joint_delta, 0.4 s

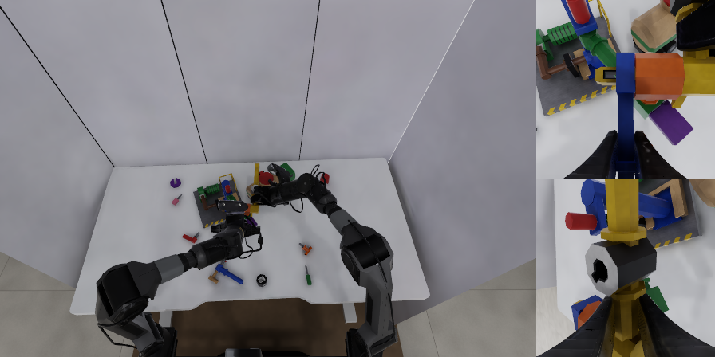R joints 27 115 -91 52 50 -6, 396 24 200, 15 74 -66, 12 -67 -73, 16. L joints -54 92 -63 47 49 -78, 318 81 185, 63 3 -78, -1 -100 -4, 11. Camera -105 -28 1071, 56 1 -83, 2 -100 -1

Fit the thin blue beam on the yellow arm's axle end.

R500500500500500501484 L500499501501501499513
